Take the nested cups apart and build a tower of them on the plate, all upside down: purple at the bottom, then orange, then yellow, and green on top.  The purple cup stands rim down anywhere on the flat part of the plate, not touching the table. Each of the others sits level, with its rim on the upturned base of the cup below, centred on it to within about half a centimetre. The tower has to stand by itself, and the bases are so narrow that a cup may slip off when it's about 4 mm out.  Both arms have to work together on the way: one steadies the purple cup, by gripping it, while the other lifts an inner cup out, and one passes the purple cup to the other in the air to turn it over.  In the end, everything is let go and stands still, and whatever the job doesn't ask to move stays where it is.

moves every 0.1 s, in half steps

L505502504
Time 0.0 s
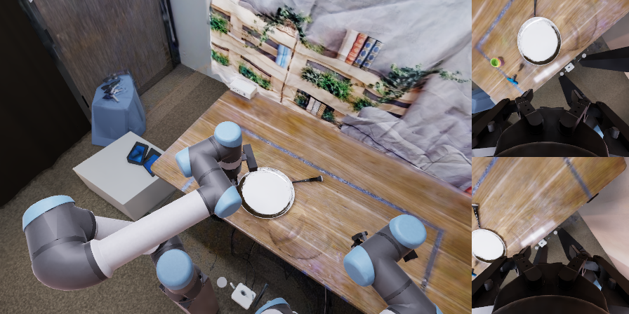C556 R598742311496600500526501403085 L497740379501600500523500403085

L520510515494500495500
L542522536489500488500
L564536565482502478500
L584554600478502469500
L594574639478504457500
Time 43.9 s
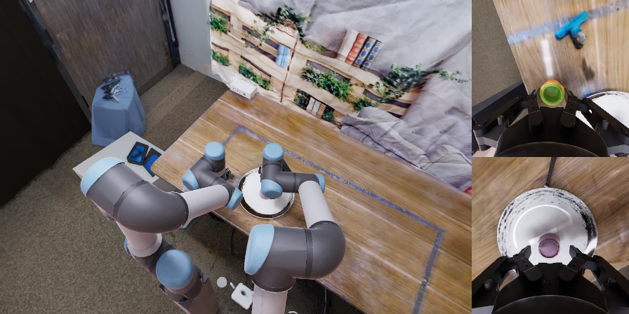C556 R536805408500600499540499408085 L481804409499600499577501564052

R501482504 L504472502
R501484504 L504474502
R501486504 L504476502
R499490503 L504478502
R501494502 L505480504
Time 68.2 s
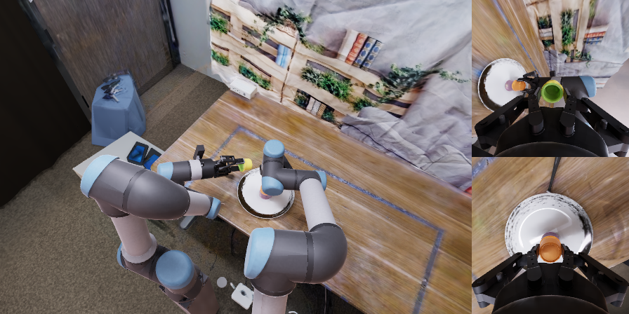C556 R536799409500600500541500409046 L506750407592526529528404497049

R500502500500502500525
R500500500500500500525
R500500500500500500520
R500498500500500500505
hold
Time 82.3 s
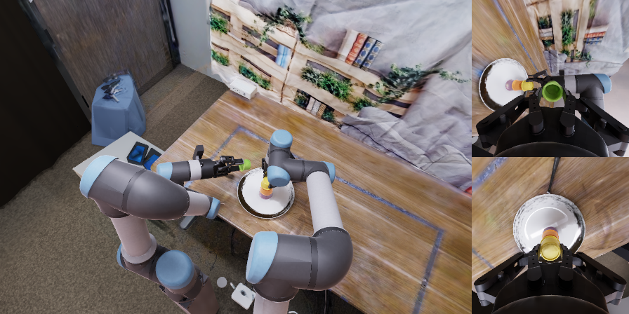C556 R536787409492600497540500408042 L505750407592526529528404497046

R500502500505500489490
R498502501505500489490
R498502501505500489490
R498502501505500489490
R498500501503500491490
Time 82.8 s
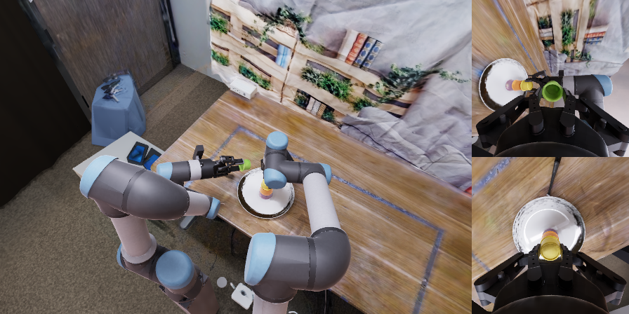C556 R536788409498600499540500408042 L505750407592526529528404497046

R500498500503498493490
hold
hold
R498496501
R498496501
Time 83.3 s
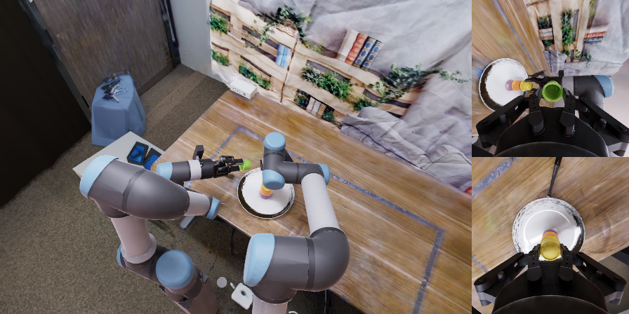C556 R536788409500600500541500409042 L505750407592526529528404497046

R498496501
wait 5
R500502500
R500504500
R500506500
R500508500
R500510500
R500510500
R500512500
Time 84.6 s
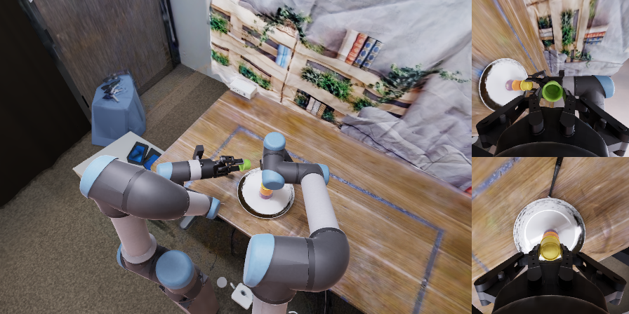C556 R536788409500600500541500409042 L505750407592526529528404497046

R500512500
R500514500
R500516500
R499516498
R499514498
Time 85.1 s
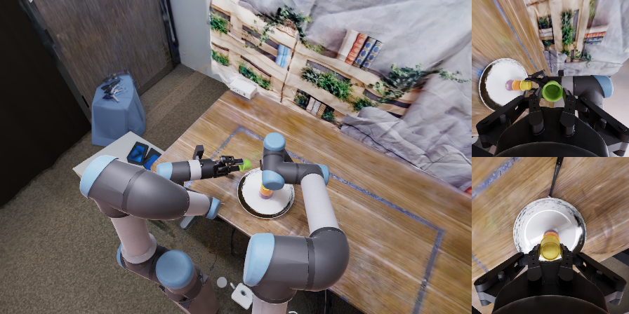C556 R536789409500600500541500409042 L505750407592526529528404497046

R499512498
R499510498
R499510498
R499508498498500501525
R499506498500500500525
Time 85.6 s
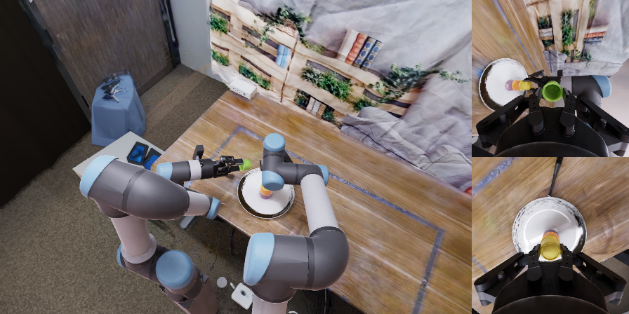C556 R536790409500600500541500409042 L505750407592526529528404497046

R500504500500500500525
R500502500500500500525
R500500500500500500521
R500498500500500500506
hold
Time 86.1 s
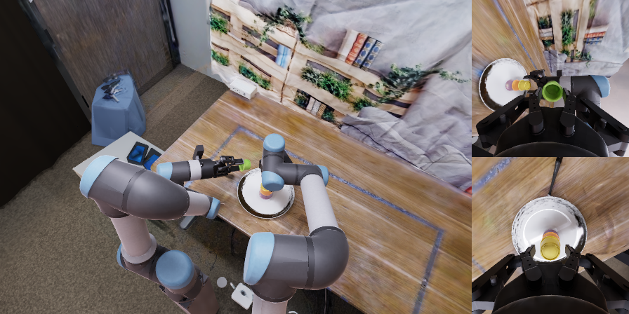C556 R535791409500600500541500409067 L505750407592526529528404497046

hold
R500486500500500500513
R502474499500500500513
R500464500500500500513
R501454502500500500513
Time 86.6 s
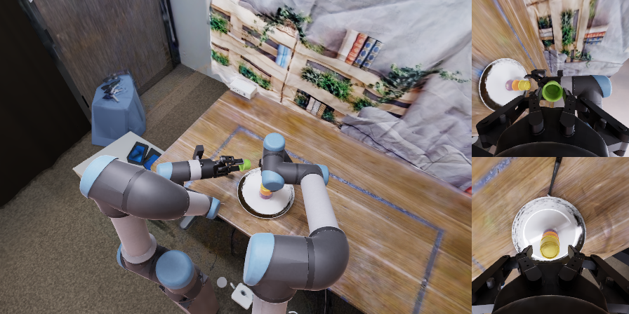C556 R535789409500600499541500409079 L505750407592526529528404497046

R498450501496500515500
R497448502492500530500
R491446501487500545500
R488446501484500557500
R484446501483502563500
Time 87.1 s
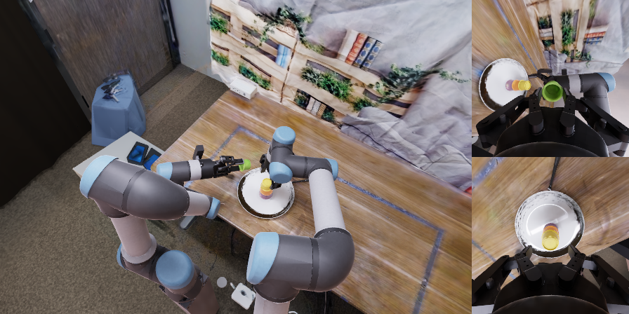C556 R534783408484598494541501409080 L505750407592526529528404497046

R481448501481502564500
R478450503481502564500
R475452503481502564500
R472454502481500564500
R471454503482500561500
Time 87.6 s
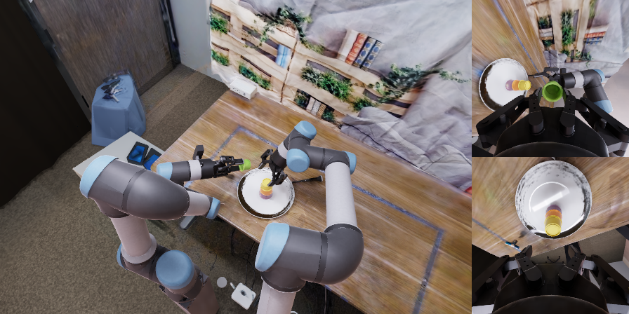C556 R530776408452586484540505408080 L505750407592526529528404497046

R471456503482500561500
R469456504482502559500
R468458503482502559500
R468460503482502559500
R468460503484502557500
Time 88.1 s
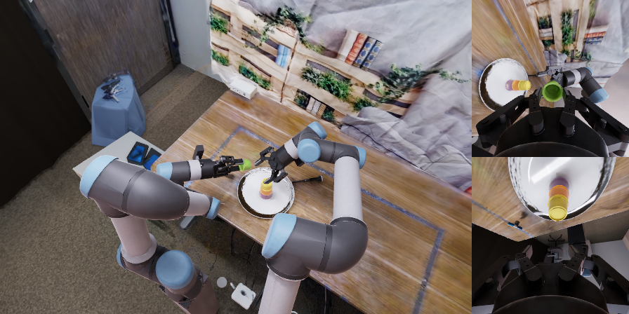C556 R525770408428566477538508408080 L505750407592526529528404497046

R468460503484502557500
R468460503483502556500
R468460503483502556500
R469460504483502556500
R471460503483502556500
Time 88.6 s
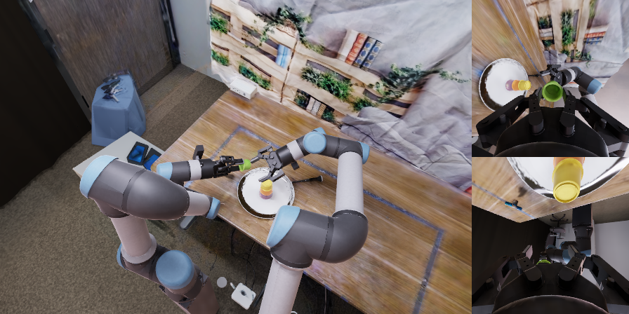C556 R519764408413540472535510407080 L505750407592526529528404497046

R471460503482502559500
R471460503482502559500
R472458502482502559500
R472458502480502560500
R474456501482502561500
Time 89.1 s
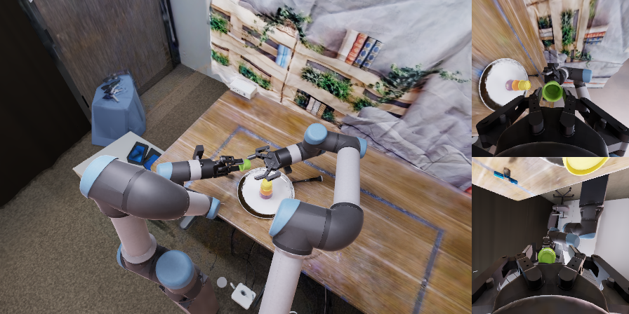C556 R515758408405508470531511406080 L505750407592526529528404497046

R474454501480500562500
R478458500482500559500
R483460500484502555500
R488472501488502540500
R494480502493502525500
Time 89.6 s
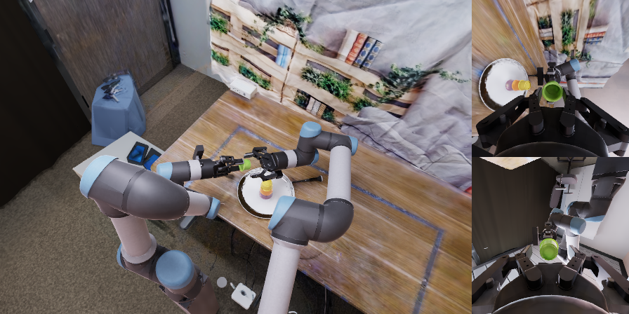C556 R511752407407479471528511405080 L505750407592526529528404497046

R497490502496500515500
R498494501497500507500
hold
hold
hold
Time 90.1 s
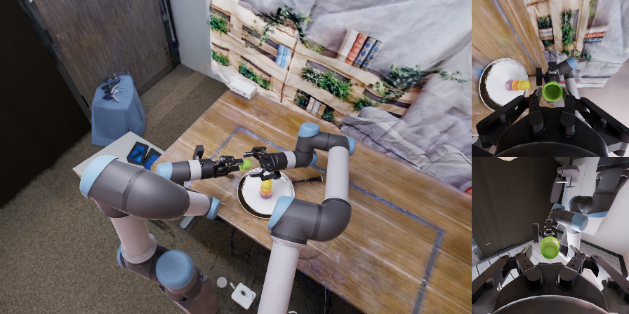C556 R511751408408474471527511404080 L505750407592526529528404497046

hold
hold
R501502502502500499465
R499502503502500499465
R499502503500500500465
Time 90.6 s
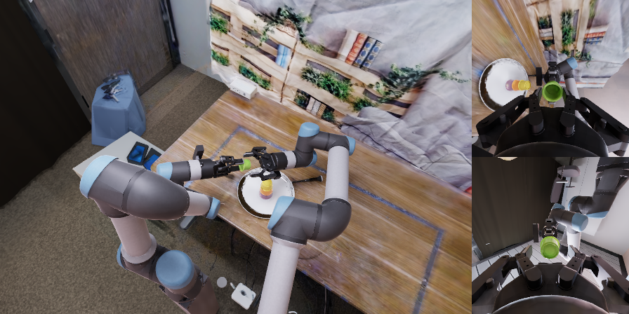C556 R511751408408474471527511404073 L505750407592526529528404497046

hold
R501502502500500500460
R500502500500500500460
R500500500500500500460
R500500500500500500460
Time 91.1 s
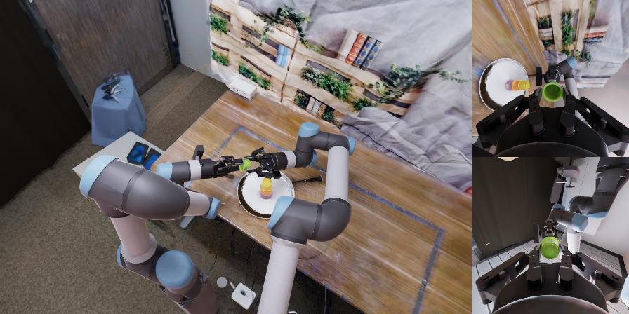C556 R511751408408474471527511404038 L505750407592526529528404497046

R500500500500500500462
R500500500500500500462
R500500500500500500462 L500500500500500500529
L500500500500500500529
R506502501 L500500500500500500529
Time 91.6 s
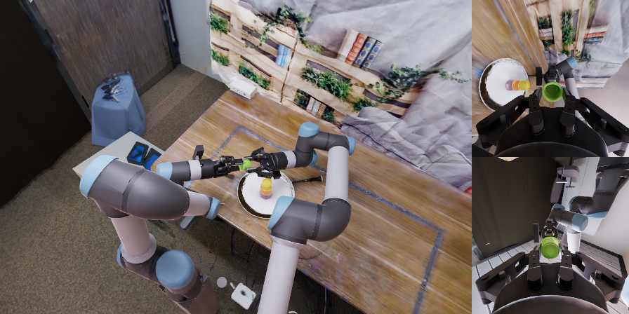C556 R511751408408474471527511404038 L505750407592526529528404497052

R509504503 L500500500500500500529
R521506505501500494490 L500500500500500500517
R530508508503500491490
R537512511507500475490
R540514512512500460490
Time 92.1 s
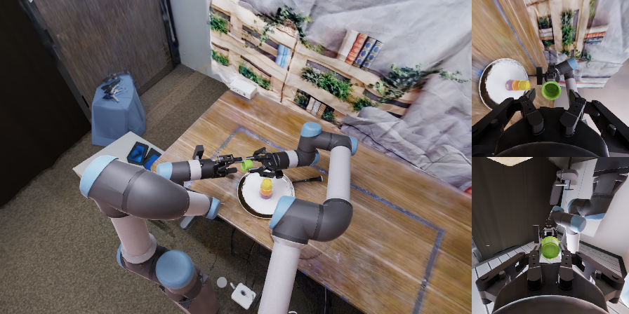C556 R514753409407478470528511405038 L505750407592526529528404497075

R541516510517500447490
R543518509520502440490
R543518509522502436490
R542520508522502434490
R542522505522502434490
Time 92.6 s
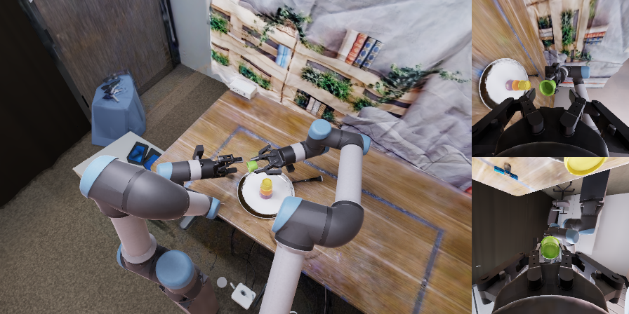C556 R519757410405509469532511406038 L505750407592526529528404497075

R542522505524502432490
R541524503524502432490
R541526503524502432490
R540528502523504431490
R539530500523504431490
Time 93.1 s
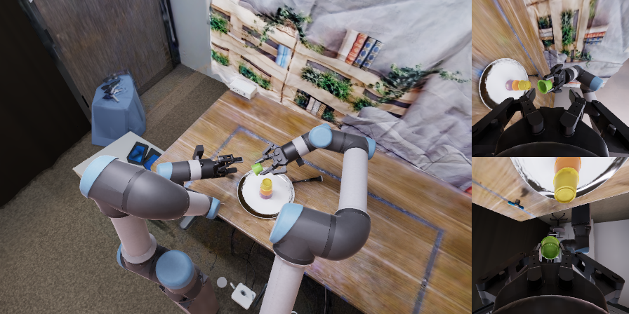C556 R525761410415545472536510407038 L505750407592526529528404497075

R536532499523502431490
R535532498522502434490
R532534497522502434490
R529534497522502434490
R523524499518502449490
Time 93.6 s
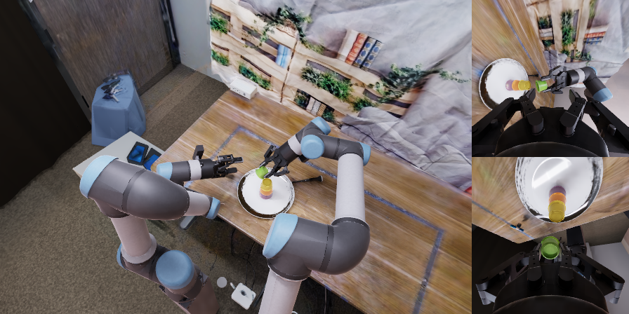C556 R530767409436574479538507408038 L505750407592526529528404497075

R520524498518502451490
R518522497515502455490
R517520496515500458490
R515520497515500458490
R515520497513500459490
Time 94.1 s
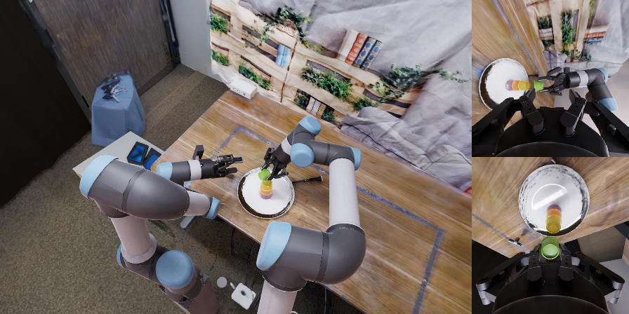C556 R533771409455588485539505408038 L505750407592526529528404497075

R513518498513500462490
R511516498511500466490
R509514499510500469490
R508512497510500472490
R506512498511500473490
